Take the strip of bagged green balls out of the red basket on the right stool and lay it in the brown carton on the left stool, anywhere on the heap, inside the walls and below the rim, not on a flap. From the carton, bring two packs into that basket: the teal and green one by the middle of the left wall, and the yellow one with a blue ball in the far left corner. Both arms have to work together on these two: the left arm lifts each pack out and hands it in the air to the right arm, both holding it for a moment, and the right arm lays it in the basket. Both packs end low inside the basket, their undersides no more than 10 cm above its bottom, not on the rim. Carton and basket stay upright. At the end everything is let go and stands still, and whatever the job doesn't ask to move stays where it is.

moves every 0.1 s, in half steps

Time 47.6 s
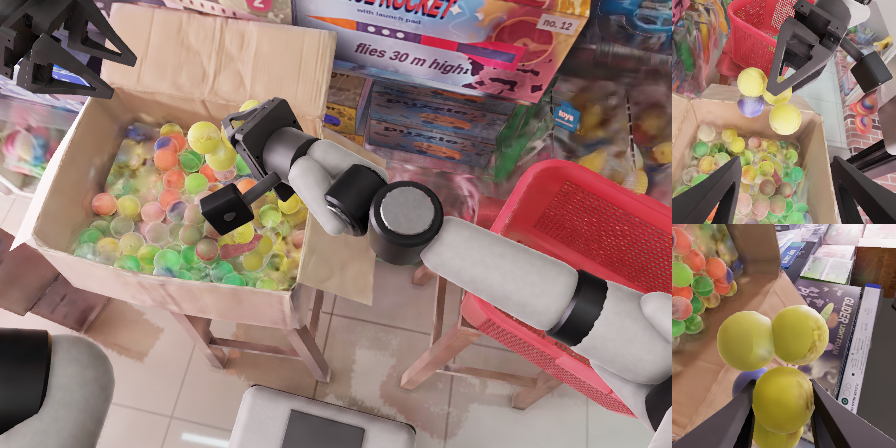C566 R469623336432543559466410527034e574598254 L443605340583550474485475404057e393560264

R555518532486520495490e508494490
R616536560473538490490e518490479
R686548578460558487490e528482464
R734560567448570488490e534478455
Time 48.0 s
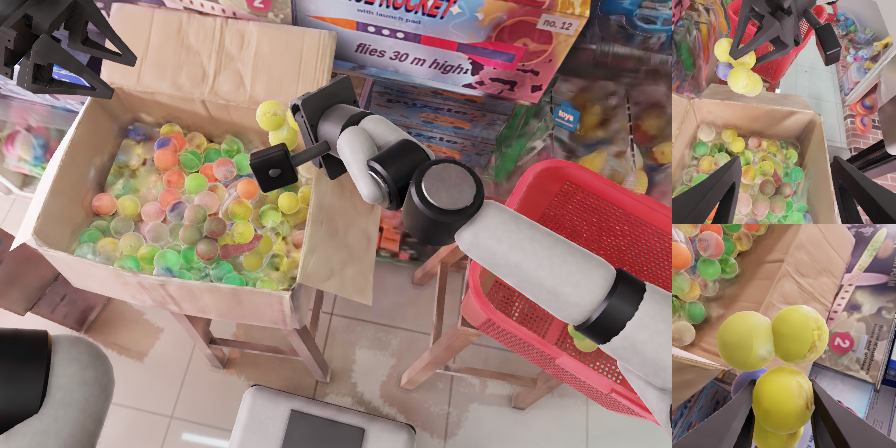C566 R494630347454561564472421555034e577596250 L443605340583550474485475404057e393560264

R761562533439576494490e536472446
R773554496432580500490e535468440
R765540454430582509490e532464437
R733520419432578518490e528462436
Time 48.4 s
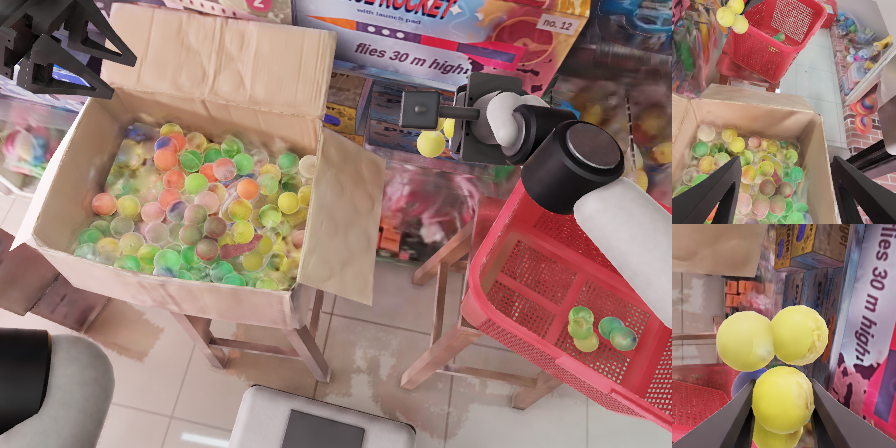C566 R546639344482588543516459590034e584589239 L443605340583550474485475404057e393560264

R693502396437572528490e522460437
R650480389444564534490e516462440
R606466396453556536490e512464448
R573462412465546533490e506468455
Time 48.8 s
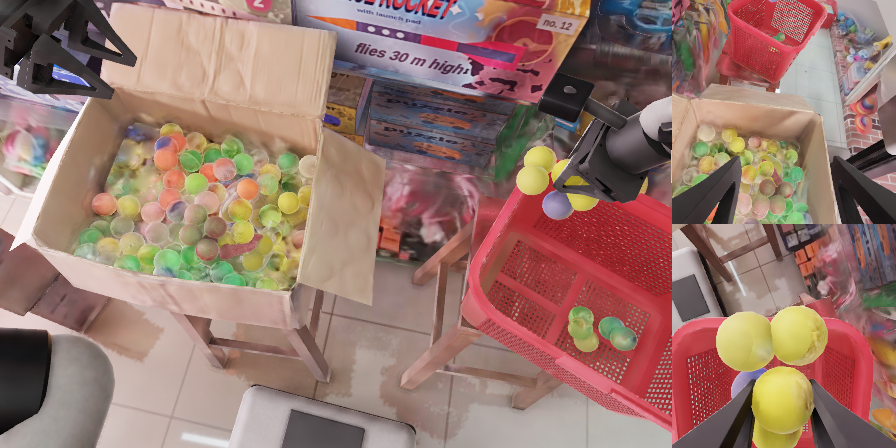C566 R573634324472595516558503581034e587582229 L443605340583550474485475404057e393560264

R546466435476532528490e504476466
R525474461488518517490e503486477
R514492482495508505490e502494489
R504504493
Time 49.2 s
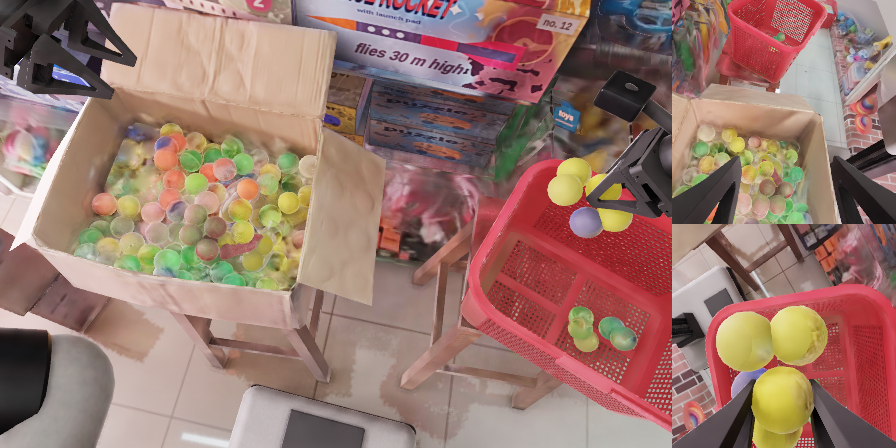C566 R577630317464592513566515574034e587580225 L443605340583550474485475404057e393560264

R501504498
R501502498
R503502497
R503502497
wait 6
R505518505e501506504
R518568514e501526514
R534638523500502502490e503550528
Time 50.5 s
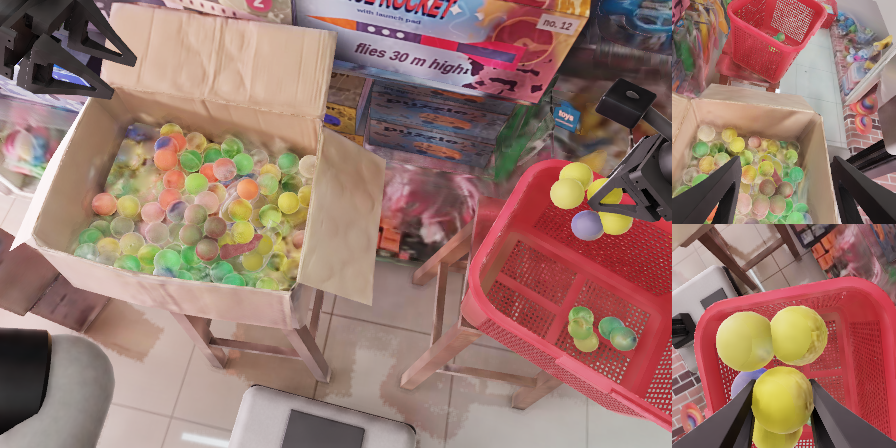C566 R581638319464593513567515573034e587583226 L443605340583550474485475404057e393560264

R533704519e501574539
R528736504e496588542
R511736487e491590539
R500714473e487584532
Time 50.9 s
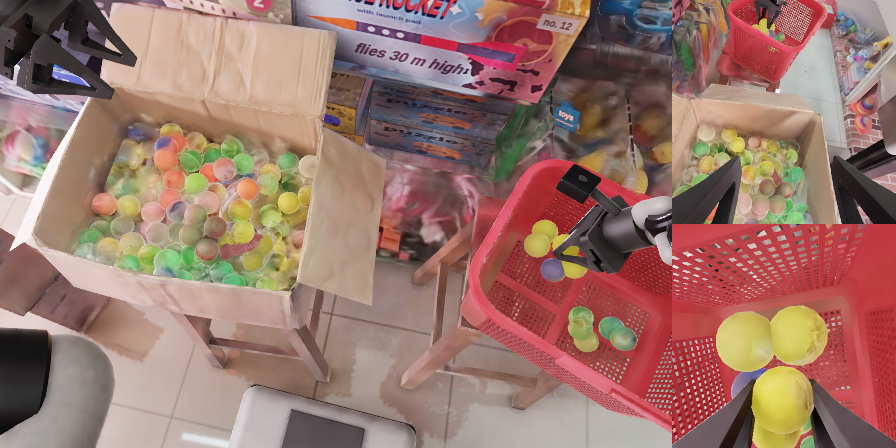C566 R587684317463592513567517572034e587597232 L443605340583550474485475404057e393560264

R492670469e487568524
R491602480501496498490e489544515
R494536499e496518507
R498496517506498499490
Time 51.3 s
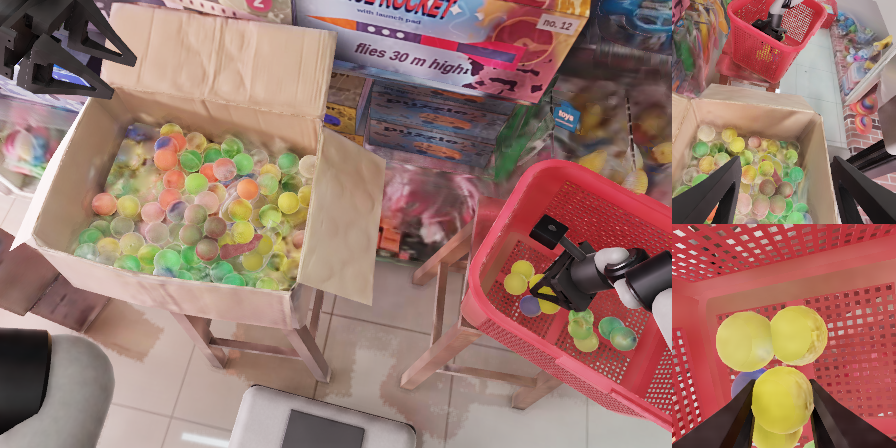C566 R586704311463592510567519572034e585606235 L443605340583550474485475404057e393560264

R498490519506498499490
R499492515
R499492513
R499492513
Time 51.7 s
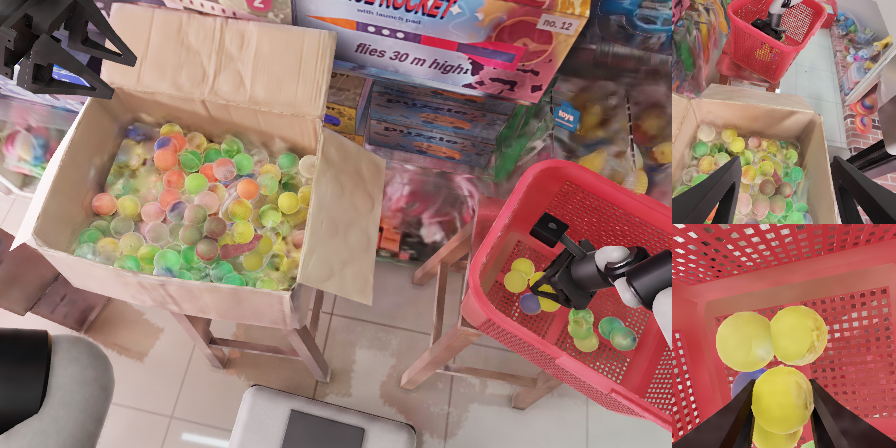C566 R586704312463592511567518572034e585606235 L443605340583550474485475404057e393560264

R498494511
R500496508
R499498504
hold
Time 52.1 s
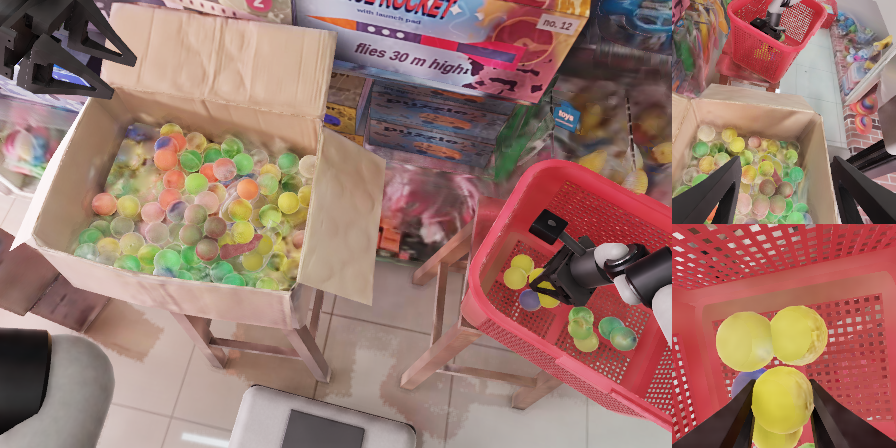C566 R586703313463592512566517573034e585606235 L443605340583550474485475404057e393560264

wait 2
R502512500
R502522500
R500530498
R496536493
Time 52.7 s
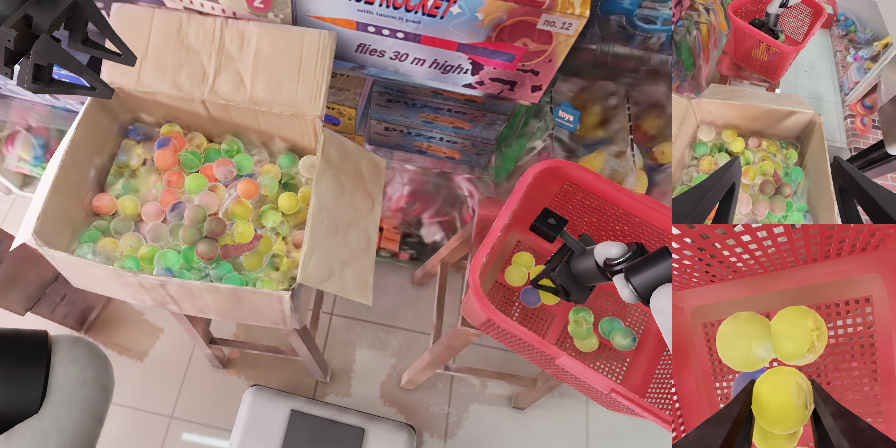C566 R587705314464592513566515573034e584608236 L443605340583550474485475404057e393560264

R496528491499502502531
R497516495499502502531
R500506498498500500527
R497506497498500500508
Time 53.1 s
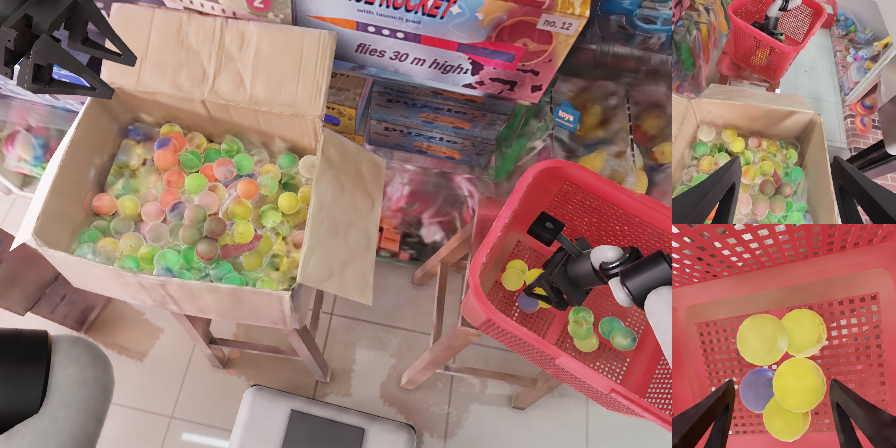C566 R586707314464592513567516573063e584609237 L443605340583550474485475404057e393560264

R497506495
R498506492
R499504494
R501460494
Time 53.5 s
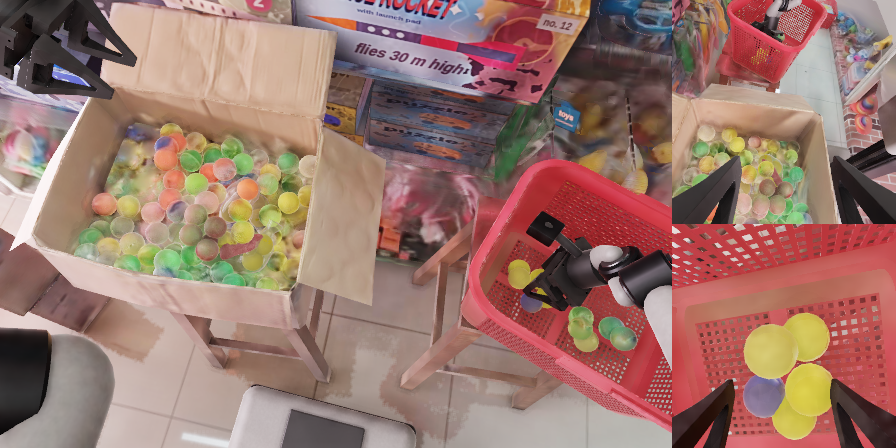C566 R586707314464592513567516573063e584608236 L443605340583550474485475404057e393560264

R504416493
R512386497
R519376504
R511382495
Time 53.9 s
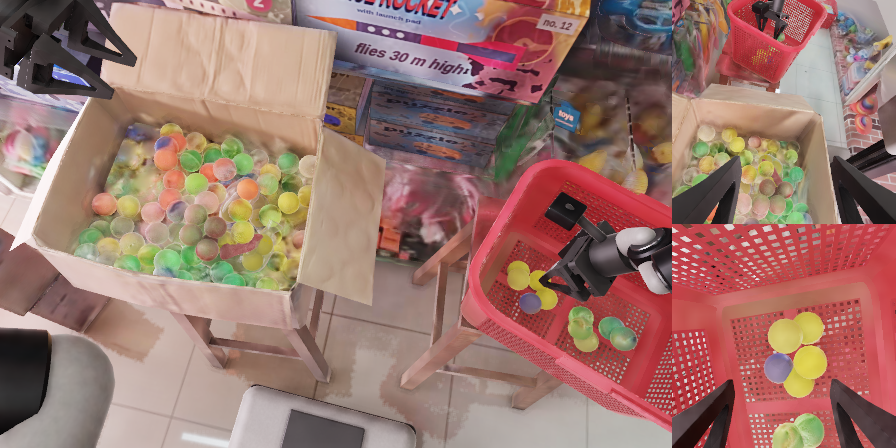C566 R586687313463592513566516573063e587596231 L443605340583550474485475404057e393560264

R503392489
R504390491
R504386491
R504386491
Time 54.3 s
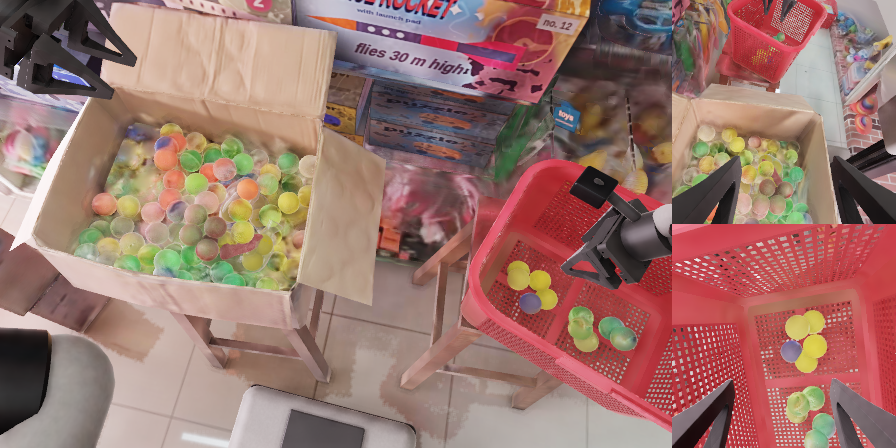C566 R586665311463592512566517573063e587584225 L443605340583550474485475404057e393560264

R504388491
R502390491
R500388492
R501428496
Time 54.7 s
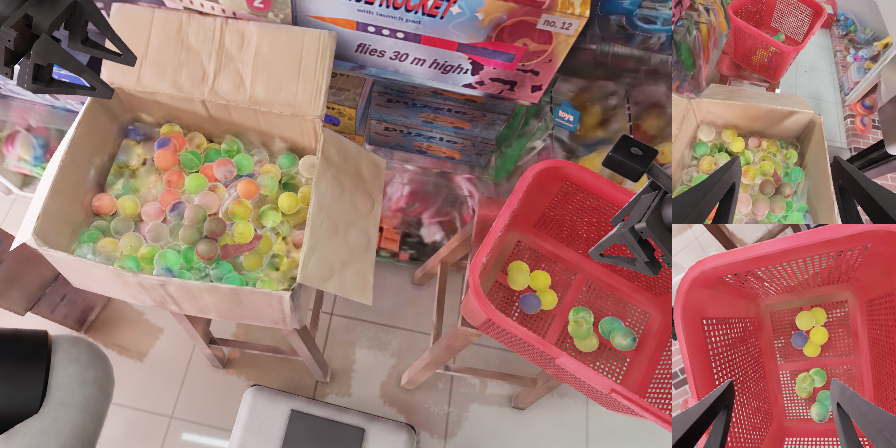C566 R586645310464593512566516573063e585575220 L443605340583550474485475404057e393560264

R502470500
R497498497
R497504495
R497504495
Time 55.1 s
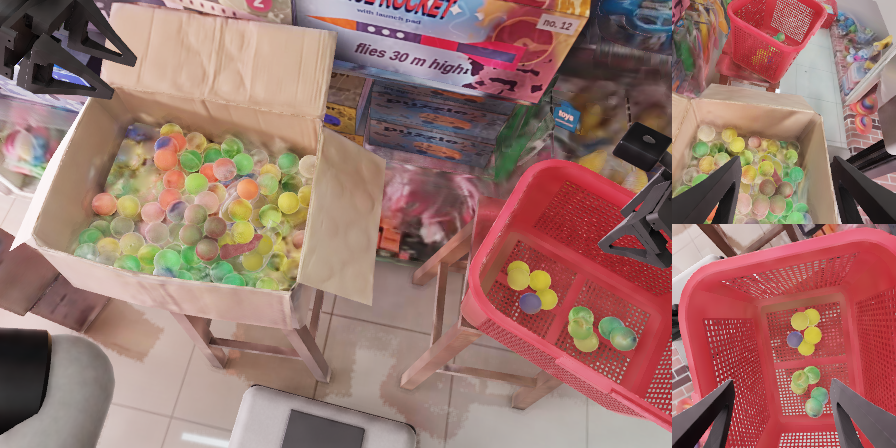C566 R587642310465593513567515573063e585574220 L443605340583550474485475404057e393560264

R497504497
hold
hold
hold
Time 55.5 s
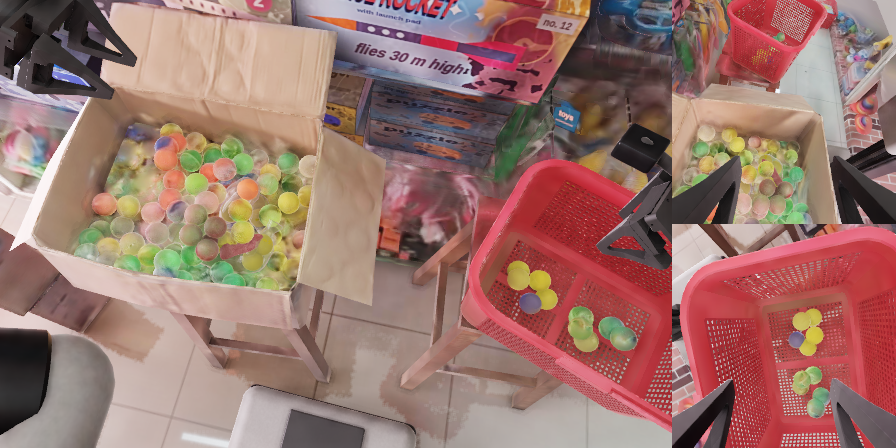C566 R586643310464593513566516573063e585574220 L443605340583550474485475404057e393560264

hold
hold
hold
hold
